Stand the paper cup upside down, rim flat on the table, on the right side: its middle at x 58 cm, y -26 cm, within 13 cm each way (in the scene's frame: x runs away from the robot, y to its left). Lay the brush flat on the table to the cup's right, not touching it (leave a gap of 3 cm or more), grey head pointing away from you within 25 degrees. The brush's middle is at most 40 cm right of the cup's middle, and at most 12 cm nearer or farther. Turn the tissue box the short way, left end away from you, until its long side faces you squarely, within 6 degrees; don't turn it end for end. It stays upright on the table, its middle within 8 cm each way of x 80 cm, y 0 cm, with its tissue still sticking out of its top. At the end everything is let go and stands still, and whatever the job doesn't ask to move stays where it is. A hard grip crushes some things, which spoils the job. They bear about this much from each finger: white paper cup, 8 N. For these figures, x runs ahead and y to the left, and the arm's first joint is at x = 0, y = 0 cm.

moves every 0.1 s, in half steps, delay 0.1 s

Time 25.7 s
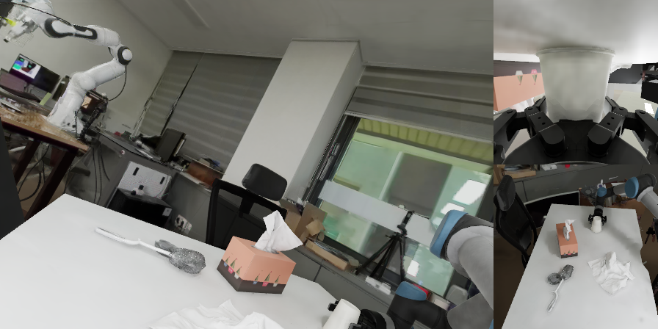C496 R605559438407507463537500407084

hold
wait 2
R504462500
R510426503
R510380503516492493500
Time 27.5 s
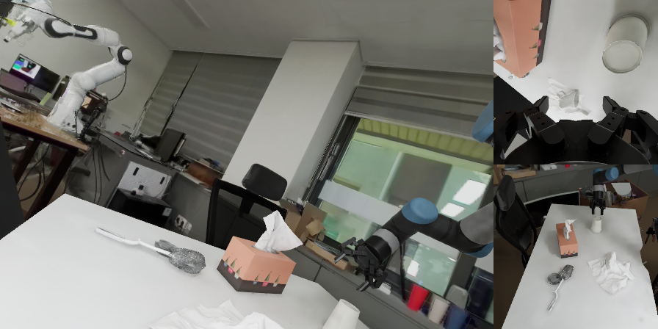C496 R595531434450581470586541469085

R394532467616440450500
R379554465616440450500
R365572464615440452500
R360598465599448459500
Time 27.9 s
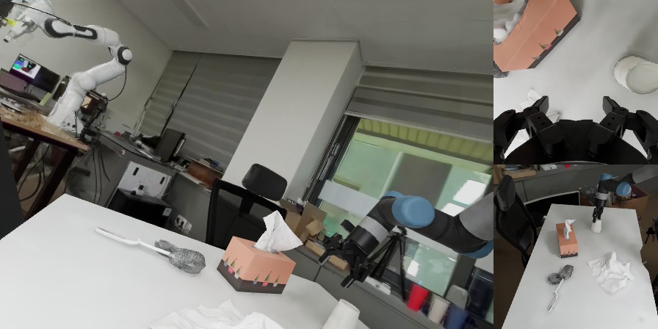C496 R583536431472596503596527510085

R356618465586456465500
R373618471561468476500
R393614473540480484500
R428582480521488492500
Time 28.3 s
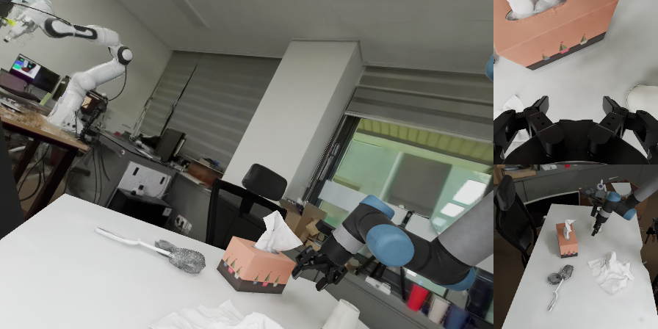C496 R568549429483593533594505533085

R455552485511494497500
R476530490
R486514492
R492508493
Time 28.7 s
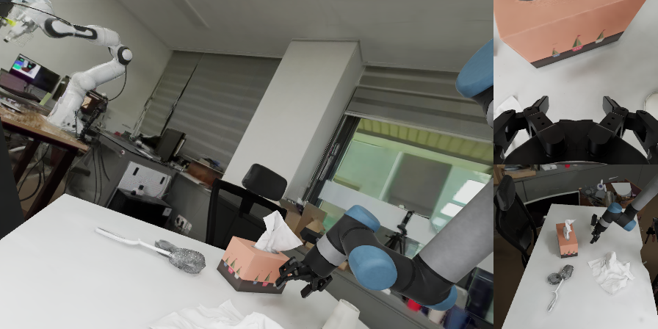C496 R561556427484591539593500537085

R494504494
R496502495
hold
hold
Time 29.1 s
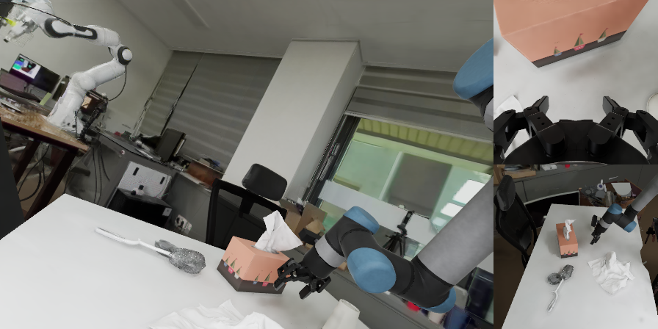C496 R560557427484591539593500537085

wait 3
R485518521
R468538542
R450556564
R437570579
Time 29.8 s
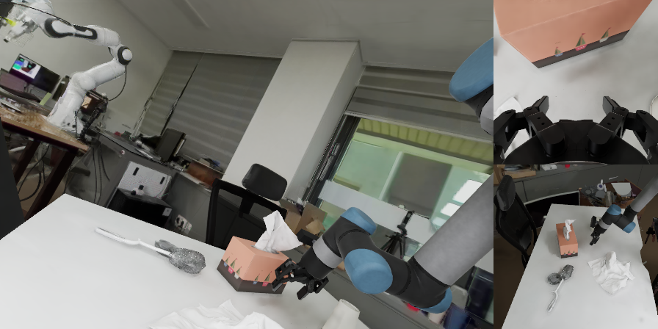C496 R559559428484591539593501537085

R437562579
R440550574
R442534566
R446520559
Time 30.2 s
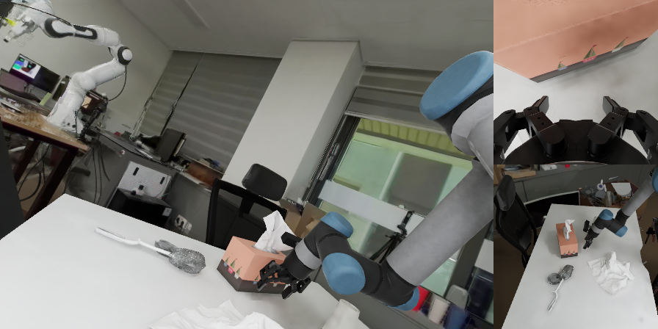C496 R551566437484591539593501537085

R445510553
R444506548
R442502547
R442502547
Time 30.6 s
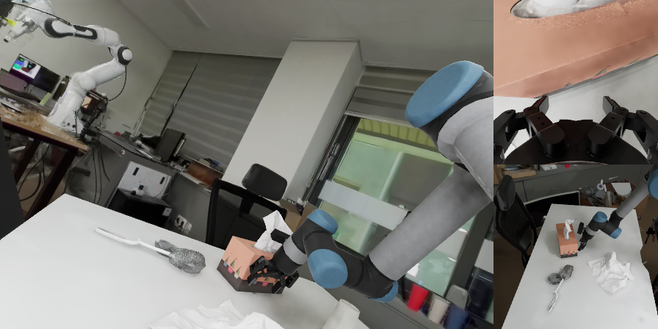C496 R545568443484591539593501537085

R442500547
R444500548
R445500549
R448500553
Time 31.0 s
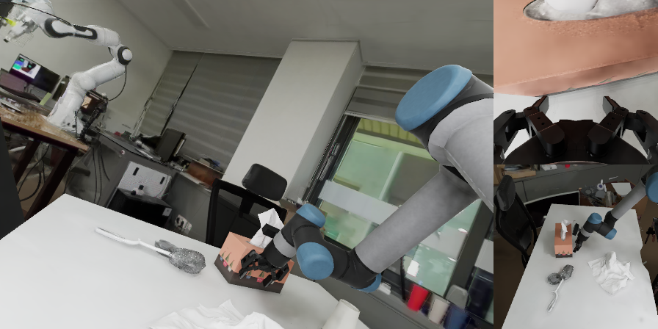C496 R538568449484591539593501537085

R454500549
R461500549
R474500536
R483500525
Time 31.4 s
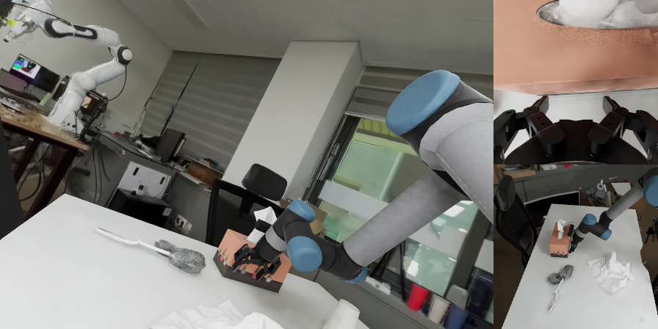C496 R532568454484591539593501537085

R491500515
R495502509
R497502505
hold
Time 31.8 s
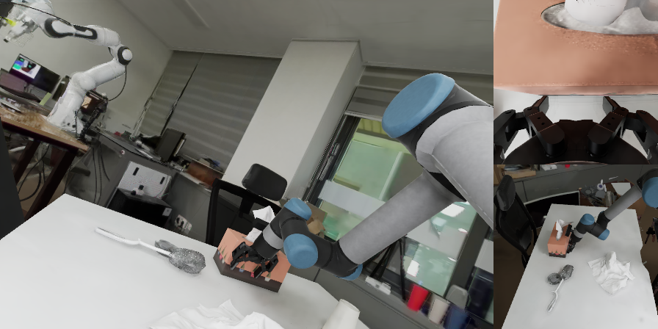C496 R530568456484591539593501537085

hold
hold
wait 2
R507482469
R514462438
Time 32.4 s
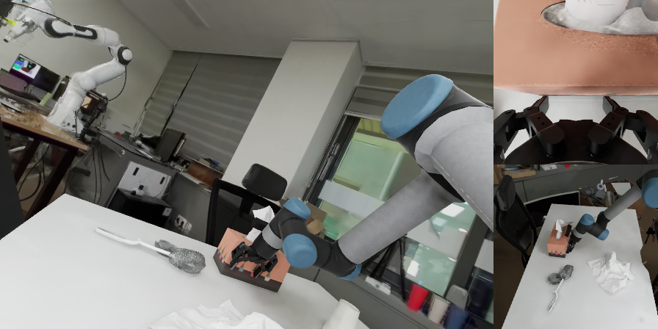C496 R530569457484591539593500537085

R500432402499496497500
R483404376499494497500
R445388369496472491500
R414380372492450486500
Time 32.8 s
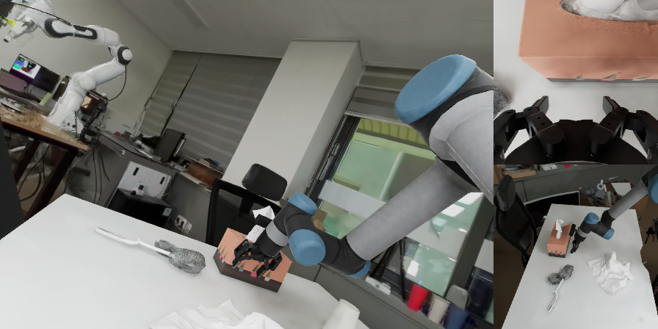C496 R530563447484591538592500539085

R376388388489426479500
R349396405485410475500
R325414426484398472460
R310426444482390471460
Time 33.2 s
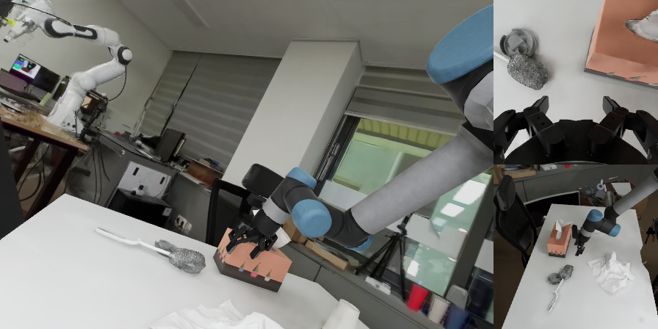C496 R517550433483594529579495561085

R298446461481388470460
R292466474481388470490
R290494484481392470461
R291518492481396473474
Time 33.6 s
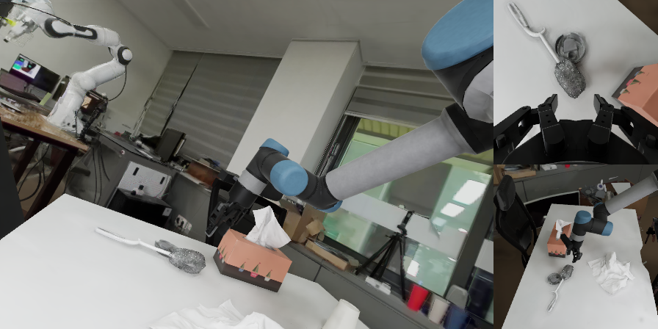C496 R493544428485598514542494590051

R302550496485406475487
R313574500486416477487
R349584499489440484500
R382586499493460489500
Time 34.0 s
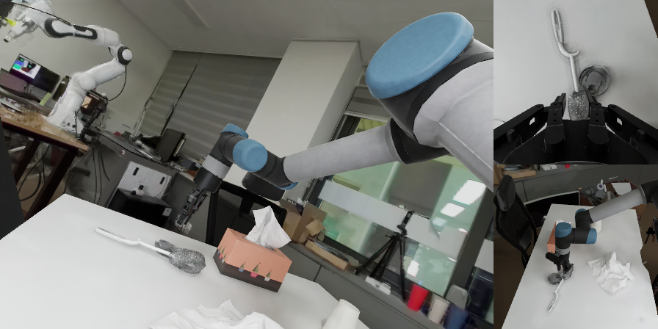C496 R469548428493600502503498600032

R422566498496478495500
R454544498499488497500
R475526499
R489512498
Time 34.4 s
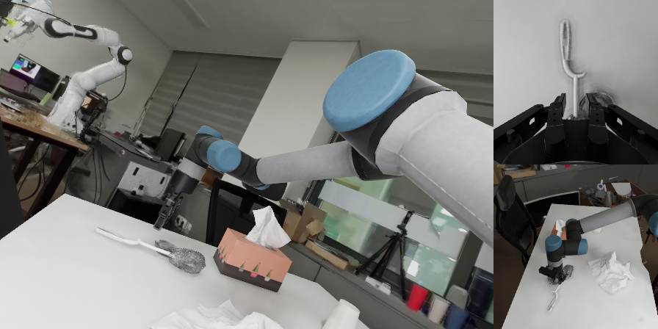C496 R458557428496600499490500600032

R496506500
hold
hold
hold
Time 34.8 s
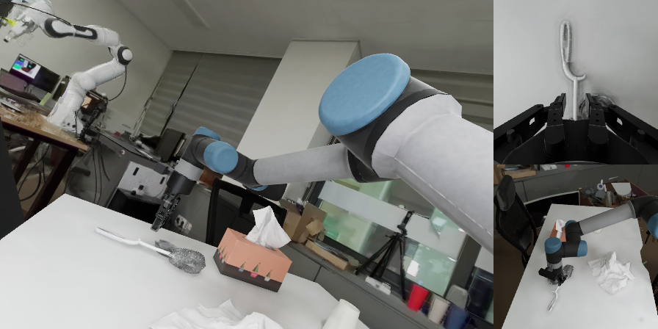C496 R457558428496600500489500599032

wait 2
R498520499
R498542496
R498558496
R498570496
R500570496
R500564496
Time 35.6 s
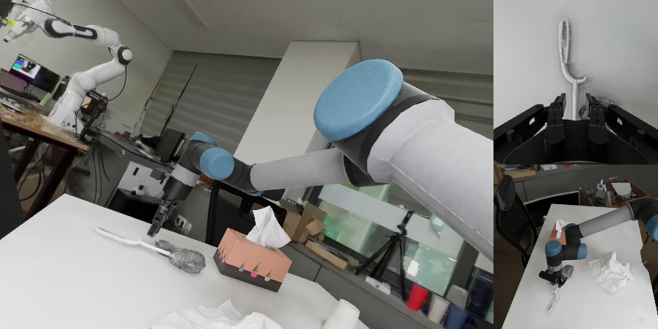C496 R456563428496600500489499599032

R502556497
R502550497
R502538497498500499468
R502528497498500499468
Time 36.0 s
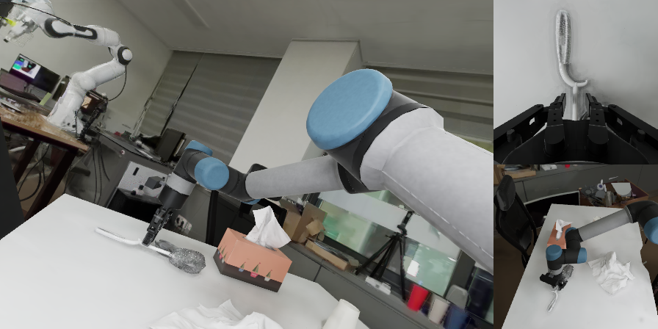C496 R456570428496600500489499599032

R502518497498500499468
R501510498
R501506498500500500482
R501502498500500500495
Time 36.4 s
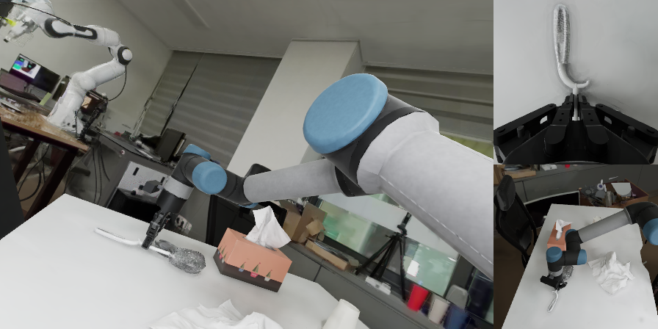C496 R456572428496600500489500599004

hold
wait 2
R501472498
R500444500
R504406493
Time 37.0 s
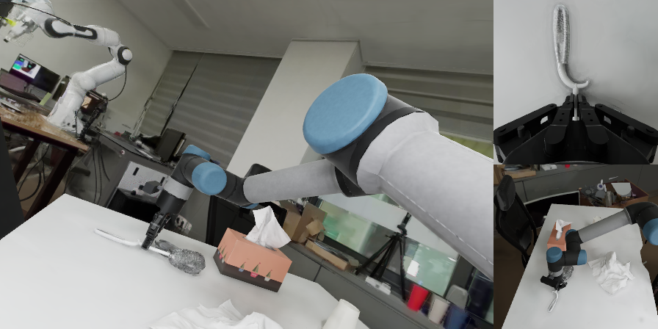C496 R456572428496600500489500599004

R507374488
R513364482
R516364477
R513396482
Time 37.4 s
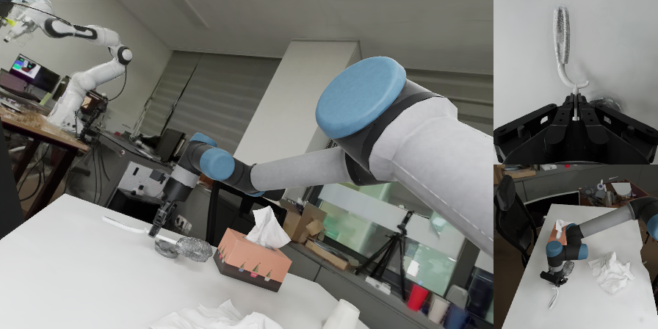C496 R457561426497600499489500599004

R510426487
R504454493
R502470497
R501480498
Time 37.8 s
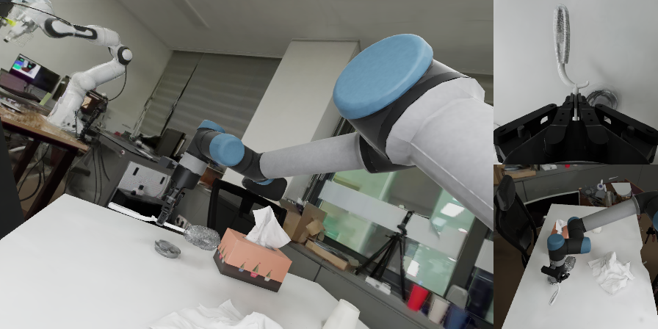C496 R459552424497600499489500599004

R500484500
R500488500
R500492500
R500496500
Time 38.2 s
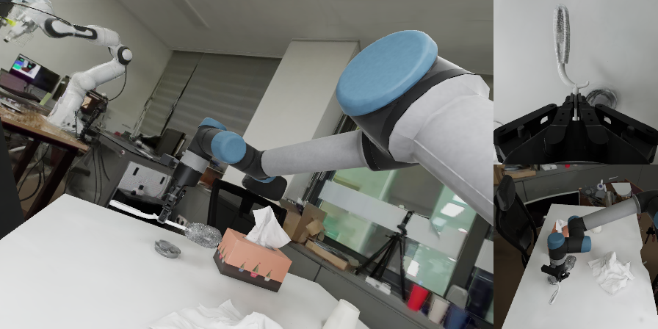C496 R459550424496600499489500599004

hold
hold
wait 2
R524478491500494500496
R549456480500488500496
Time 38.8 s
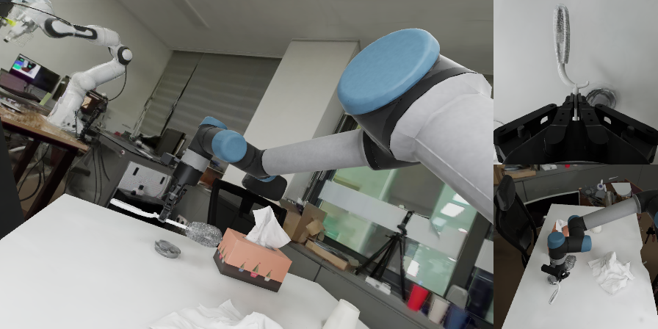C496 R459549424496600500489500599004

R596436464500474500496
R634424452500462500496
R669432440500448500496
R692444433500436500496
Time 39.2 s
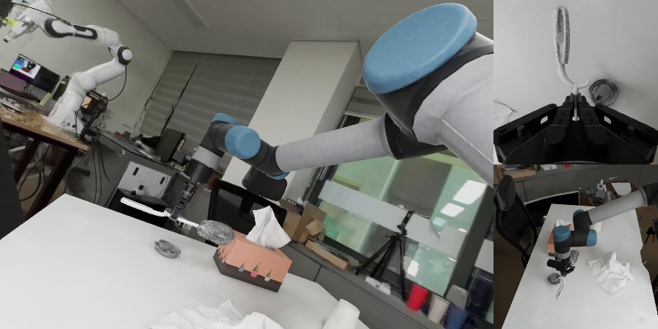C496 R468543420497600499480500598004

R710458441500428500496
R721470450499424502496
R728478473499422502496
R731484491499422502496
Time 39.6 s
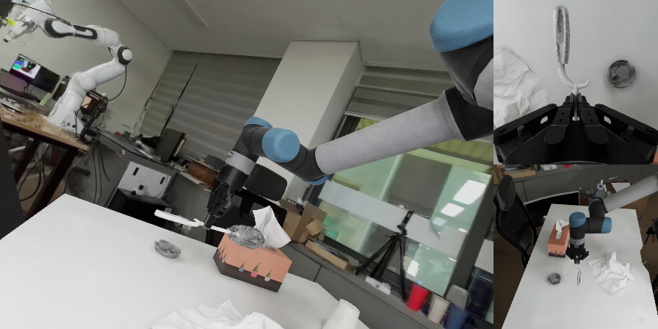C496 R493537413497600498453501588004

R732490513500424500496
R730494528502426501496
R729496541502428501496
R729498550502428501496
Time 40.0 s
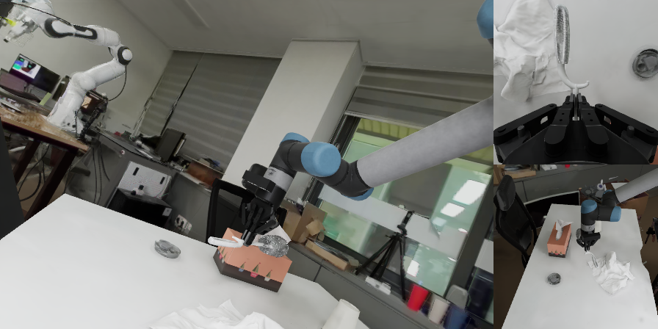C496 R520536414498600497427501569004

R729498557500430500496
R730500560500432500496
R729500562500434500496
R730500563500436500496
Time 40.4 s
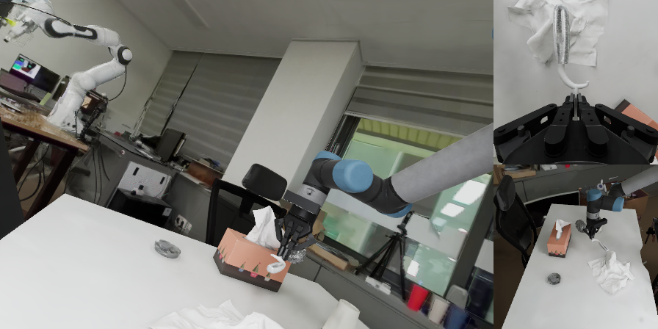C496 R548536420498600496410500544004

R729500565500438500496
R729498565500440500496
R728500566500442500496
R728500566500444500496
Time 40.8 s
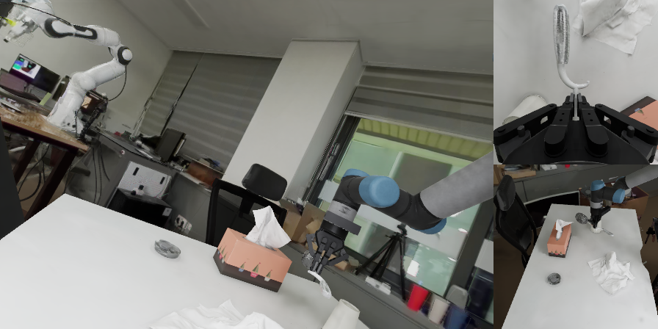C496 R575536428499600496402500519004

R729500569500446500496
R728502571500446500496
R730504572500446500496
R730506572500448500496
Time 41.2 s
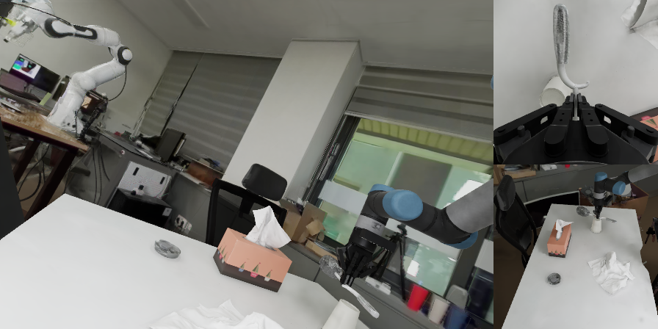C496 R602535436500600496400500496004

R722522570500450500496
R717538566500452500496
R685570557500458500496
R655596548498466499496
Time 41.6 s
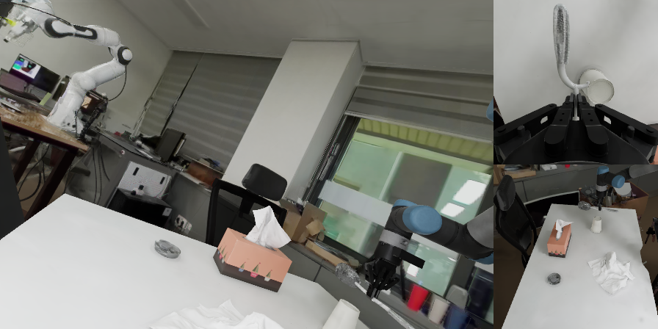C496 R628537444501600496403500475004

R611624533500476500496
R576646525500486500496
R547652514500492500496
R531654511
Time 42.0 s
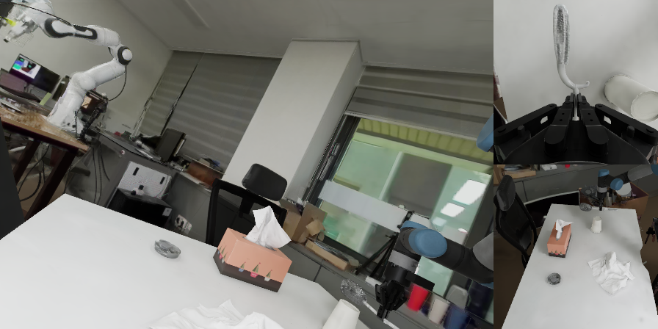C496 R643550449501600496407500464004

R519630507
R512606503
R507584500
R505566499
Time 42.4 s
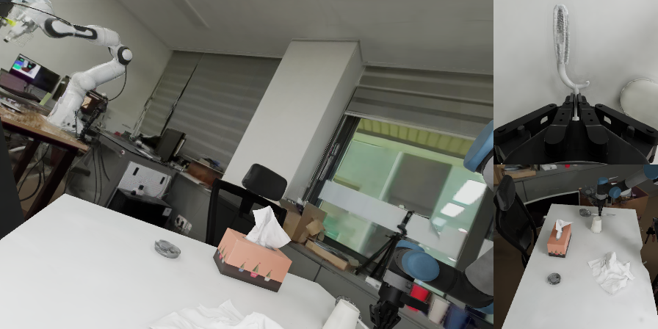C496 R645565450501600497407500463004

R504548498
R504534498
R504524498498500499528
R504518498498500499528
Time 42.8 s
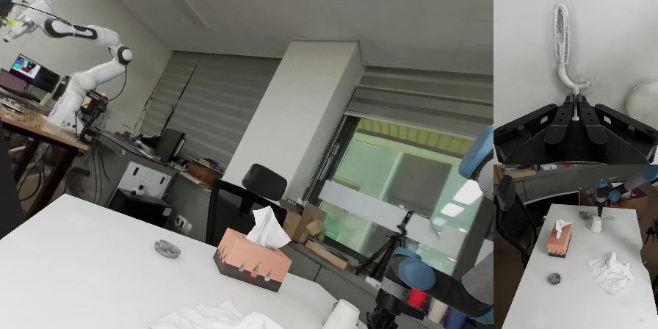C496 R646570450501600497407500463004

R504512498498500499528
R503506499500500500528
R502502501500500500515
hold
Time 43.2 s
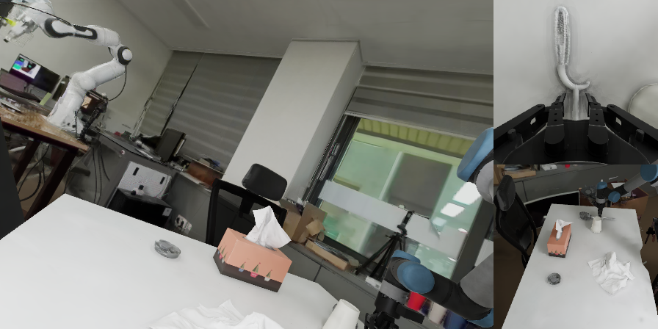C496 R646572450502600496407500463031

R499496502
R499496502
R499496502
R499496502
R499496502
R499496502
R499496502
R500496500
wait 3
R500474500
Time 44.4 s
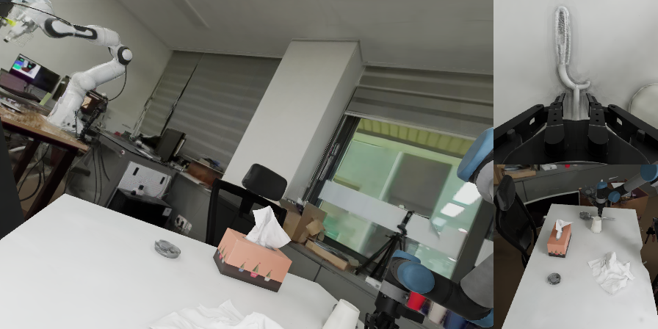C496 R646572450502600496407500463032

R498450499
R498416499
R498392499
R500376500
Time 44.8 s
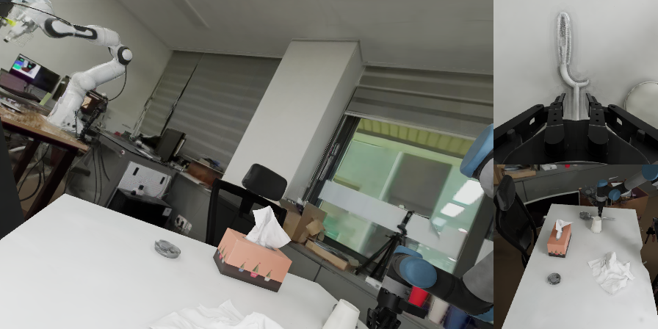C496 R646567450502600496407500463032

R500368500
R500380500
R500396500
R500428500
